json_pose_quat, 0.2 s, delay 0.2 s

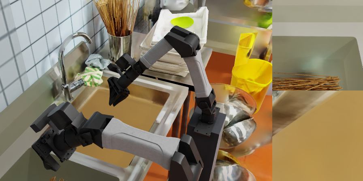R 430 -220 273, 56 44 -70, -23 -73 -64, 28. L 338 311 497, 76 1 -65, 2 -100 0, 72. Camera -166 816 1287, 33 -71 -62, -91 -42 0
{"right": {"position": [0.430, -0.220, 0.273], "rotation": [0.301, -0.899, 0.211, -0.240], "gripper": 0.028}, "left": {"position": [0.338, 0.311, 0.497], "rotation": [0.002, -0.907, -0.009, -0.420], "gripper": 0.072}}

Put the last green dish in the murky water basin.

{"right": {"position": [0.385, -0.290, 0.377], "rotation": [0.101, -0.946, 0.224, -0.210]}, "left": {"rotation": [0.002, -0.908, -0.009, -0.420], "gripper": 0.073}}
